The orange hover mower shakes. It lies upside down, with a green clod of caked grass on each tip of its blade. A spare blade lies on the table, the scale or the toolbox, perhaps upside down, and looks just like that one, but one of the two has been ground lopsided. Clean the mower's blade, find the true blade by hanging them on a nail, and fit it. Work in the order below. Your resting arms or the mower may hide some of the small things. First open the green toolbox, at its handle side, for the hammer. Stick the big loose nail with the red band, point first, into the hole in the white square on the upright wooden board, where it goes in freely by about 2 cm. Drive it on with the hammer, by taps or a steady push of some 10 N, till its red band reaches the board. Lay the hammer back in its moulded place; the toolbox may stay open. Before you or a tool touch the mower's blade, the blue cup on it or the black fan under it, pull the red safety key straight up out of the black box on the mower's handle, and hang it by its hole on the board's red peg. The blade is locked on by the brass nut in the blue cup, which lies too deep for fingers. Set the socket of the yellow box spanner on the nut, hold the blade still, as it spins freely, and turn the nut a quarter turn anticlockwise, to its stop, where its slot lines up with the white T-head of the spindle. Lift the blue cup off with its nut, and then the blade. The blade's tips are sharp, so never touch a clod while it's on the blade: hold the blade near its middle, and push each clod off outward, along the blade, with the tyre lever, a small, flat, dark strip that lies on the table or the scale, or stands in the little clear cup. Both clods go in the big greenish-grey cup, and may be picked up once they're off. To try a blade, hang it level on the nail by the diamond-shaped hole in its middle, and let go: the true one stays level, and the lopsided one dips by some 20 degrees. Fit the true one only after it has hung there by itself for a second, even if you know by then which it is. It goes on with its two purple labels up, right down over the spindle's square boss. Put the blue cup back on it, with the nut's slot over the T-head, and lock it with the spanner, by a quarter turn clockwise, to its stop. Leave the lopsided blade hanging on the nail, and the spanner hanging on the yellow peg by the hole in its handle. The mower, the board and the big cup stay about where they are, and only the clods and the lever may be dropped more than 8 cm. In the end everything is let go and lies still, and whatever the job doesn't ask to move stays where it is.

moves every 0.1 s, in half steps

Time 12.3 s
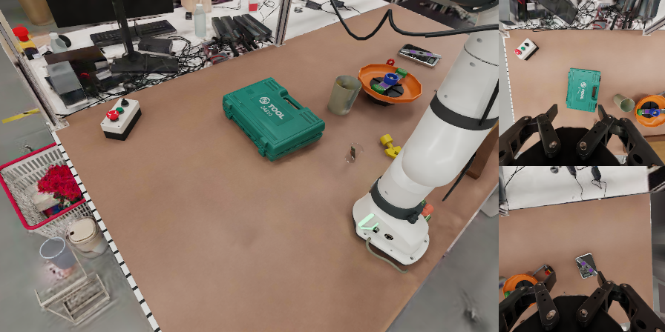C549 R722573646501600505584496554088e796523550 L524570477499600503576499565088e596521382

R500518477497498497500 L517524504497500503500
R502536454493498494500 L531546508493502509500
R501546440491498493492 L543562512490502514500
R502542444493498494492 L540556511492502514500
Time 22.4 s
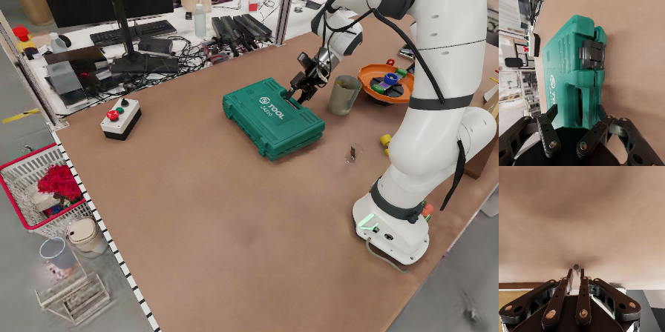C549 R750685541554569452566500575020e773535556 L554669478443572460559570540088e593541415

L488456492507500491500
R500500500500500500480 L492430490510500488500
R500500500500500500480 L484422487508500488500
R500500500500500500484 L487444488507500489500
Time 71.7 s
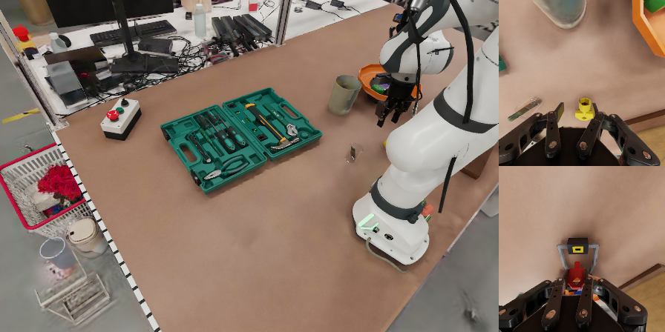C549 R691657576480585451593500463034e783529554 L643666451506599485593500538065e620519378

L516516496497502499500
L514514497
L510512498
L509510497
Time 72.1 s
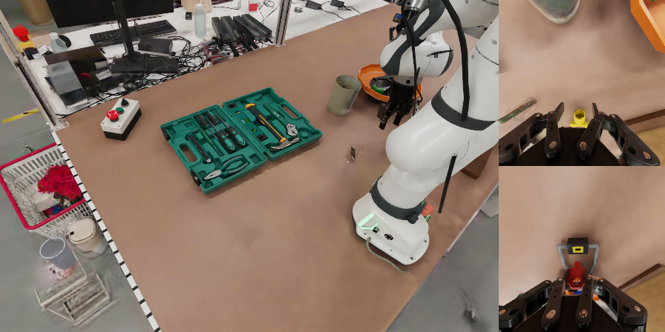C549 R691657576480585451593500463034e783529554 L646668451506599484593500537065e619519382

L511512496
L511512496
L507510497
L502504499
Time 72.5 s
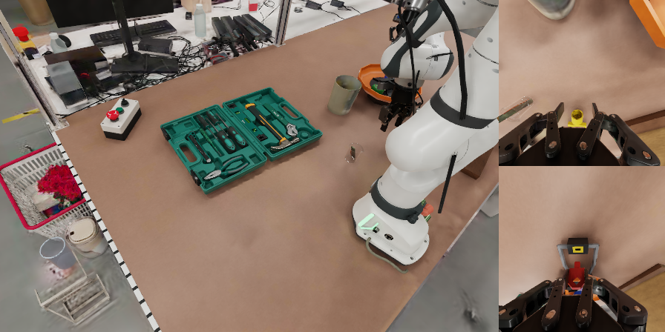C549 R691657576480585451593500463034e783529554 L648670450506599484593500537065e619520384

hold
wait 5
R513484484502492499490 L506506476495504498500
R529468470504482500490 L513512455490504497500
R542454457506478500490 L516514447490504495500
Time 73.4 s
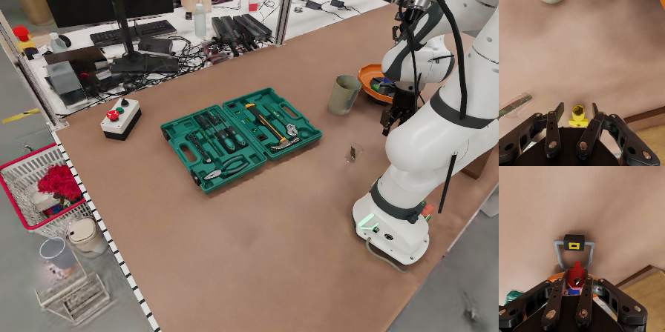C549 R695653573484586451596501471034e786527551 L650672444507598479594501535065e619520384

R545456455508476499490 L515510454492504496500
R540466459506478498490 L512506459494502496500
R538468460504478499490 L512506464494502496500
R544468458504476500490 L511506466494502496500
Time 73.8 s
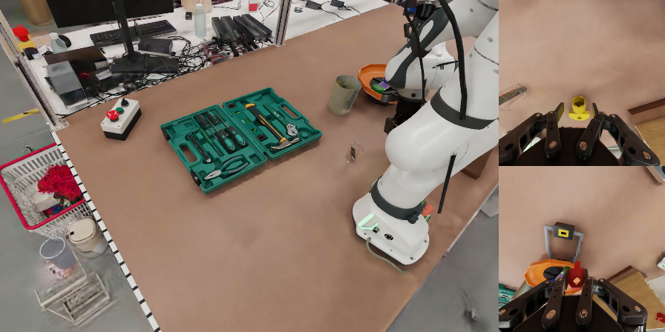C549 R703645564494587452599501489034e793522542 L652674436509596474594500533065e620520382

R544470458504478500490 L508506471495502498500
R545472453504478499490 L507504485
R546476453504476499490 L502500495
R543478456502478499490
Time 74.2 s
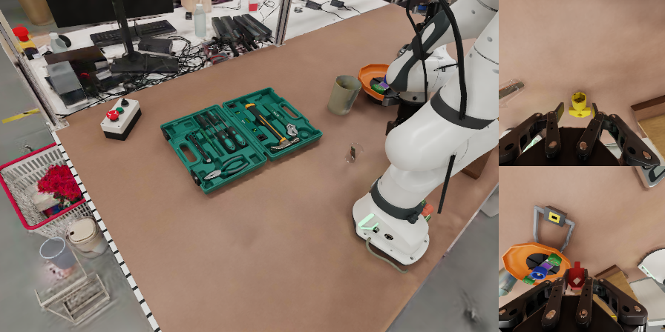C549 R712640555503589454600500506034e800519533 L653675433509596472595500532065e621520382

R547478455502478499490
R548482452501476497490
R546484453502476499490
R546486453502476499490
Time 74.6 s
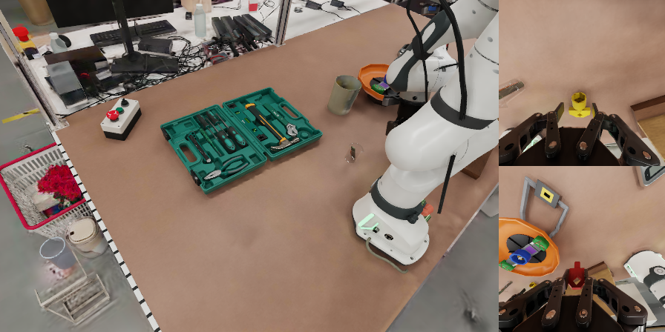C549 R722636545512589455597499524034e807518525 L653675433510596473595500533065e621520382

R549486454499476498490
R548488452499478498490
R546488453500478500490
R550488451502476499490
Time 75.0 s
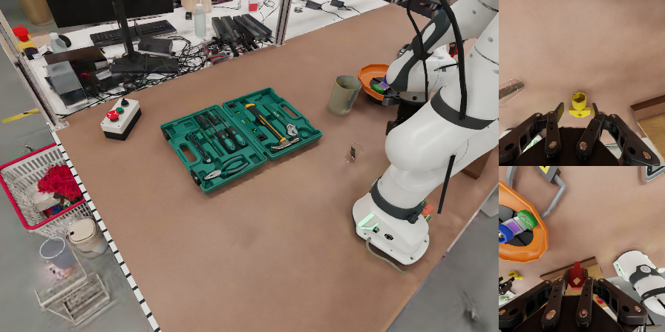C549 R732633535521588458591499541034e815518518 L653674433510596473595500533065e621519382

R548488452501478497490
R546492451499478498490
R548496452497476499490
R548498452497478499490
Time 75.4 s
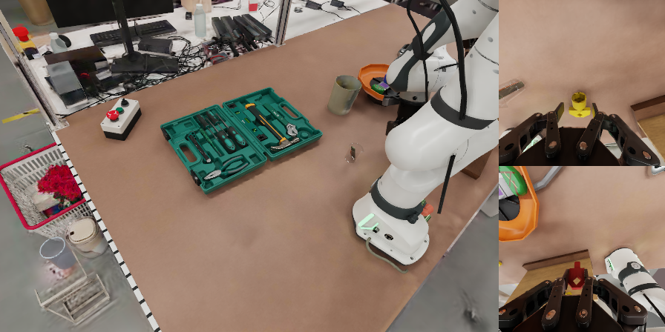C549 R742631525529587462582497557034e822519512 L653674433510596473595500533065e621519382

R545498453497480499490
R538500460497482499490
R530502467497484499490
R524502474497488499490
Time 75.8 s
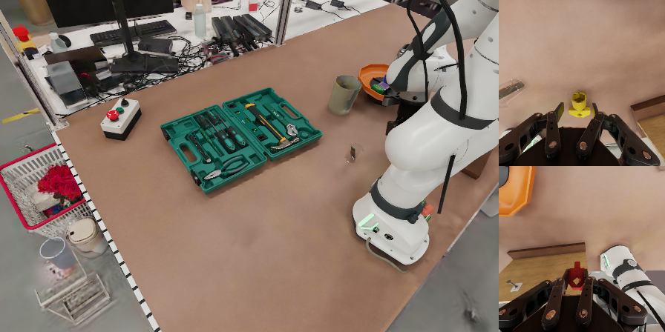C549 R749631517536586464574497568034e828520509 L653674433510596473595500533065e621519382

R518502480498492501490
R515502484498494501490
R513502484498494501490
R511504485
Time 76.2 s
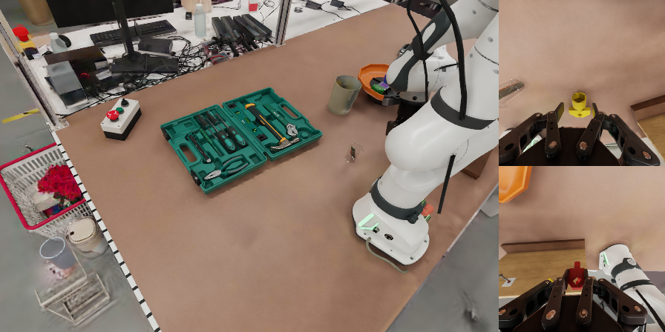C549 R752631514538586465570498571034e831521508 L653674433510596473595500533065e621519382

R510504488500496500490
R512502487500496500490
R512502487500494500490
R509502490
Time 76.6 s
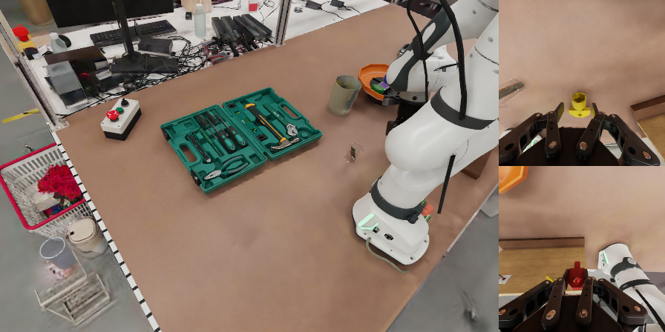C549 R754631512540585466567498574034e832521508 L653674433510596473595500533065e621519382

R504502494
hold
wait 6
R507522495 L502518495
R513542489 L505534490
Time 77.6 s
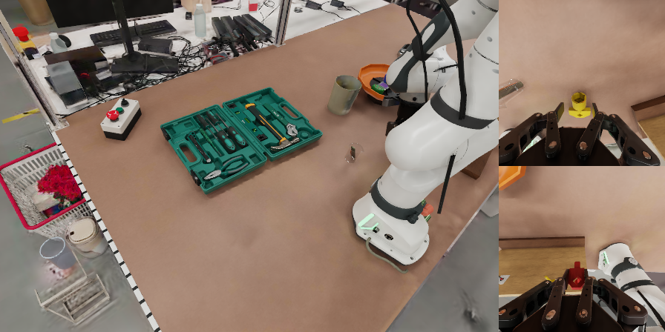C549 R756634511539586466568498574034e833522507 L653676432510596473595500532065e620520383

R520542484 L505542490
R517526483 L504538492
R509506490 L502528495
R503502497 L504526492
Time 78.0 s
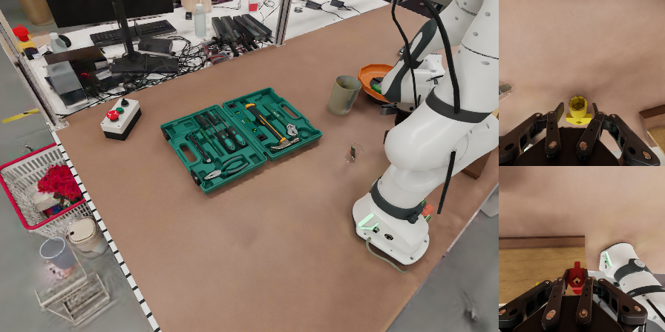C549 R759639508539586467567498574034e834522507 L654683430510596473595500533065e618522392

L502514499500500500460
L501506502500500500460
L501500502500500500460
L500500500498500501460
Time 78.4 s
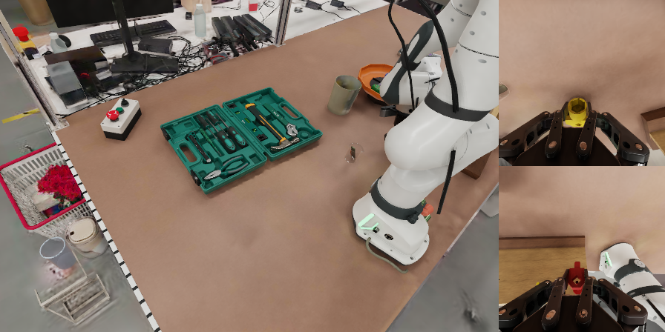C549 R758639508539586467567498574034e834522507 L654685430510596473595499533041e617523394

L500500500498500501460
L500500500498500501462
L501500502500500500462
L500500500500500500462
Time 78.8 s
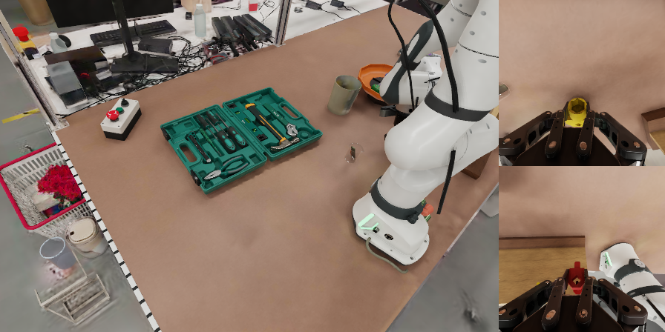C549 R758639508539586466568498574034e834522507 L654685430510596472595500533038e617523393

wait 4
L501482508
L501462515
L500450517
L500458513
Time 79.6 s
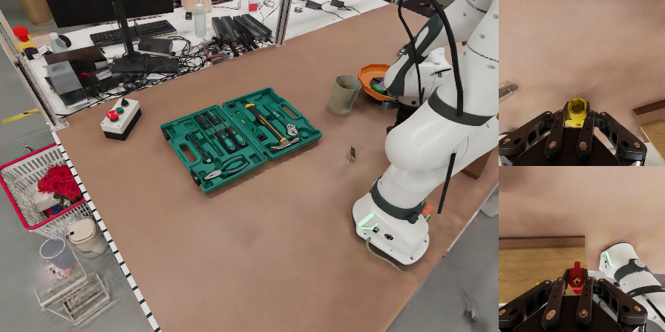C549 R758639508539586466567498574034e834522507 L654678433509596473595500533038e619521386

L499472509
L498478507
L500484504
L503484503
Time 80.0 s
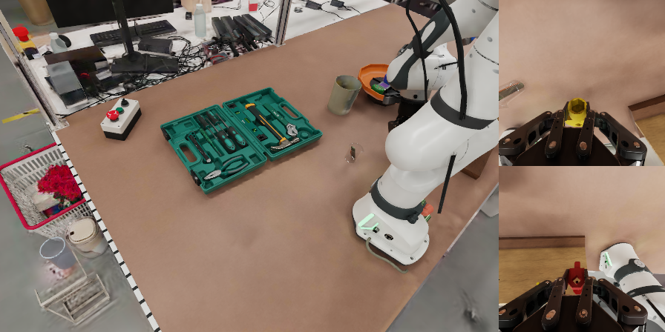C549 R758639508539586466567498574034e834522507 L654674434510596473595500533038e621520382

L501486504
L500484504
L500484504
L501484504
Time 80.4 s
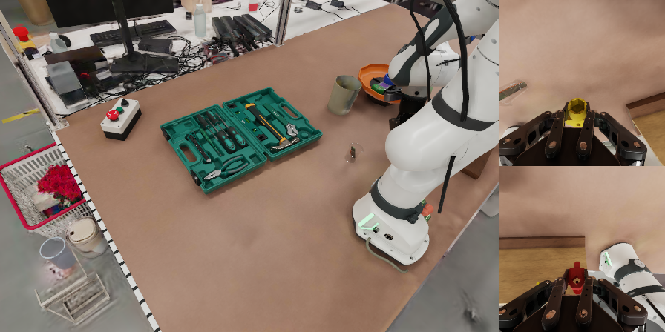C549 R758639508539586466567498574034e834522507 L654671435510596473595500533038e622519380

L501486504
L501492502
hold
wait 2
R505502496
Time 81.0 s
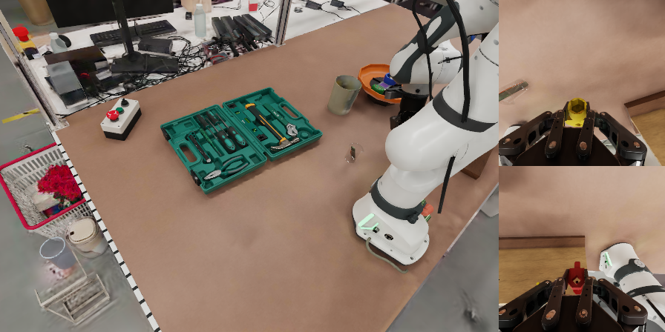C549 R759639508539586466567498574034e834522507 L654670436510596473595500533038e622519378

R508502493
R509502490
R508502488
R510502488
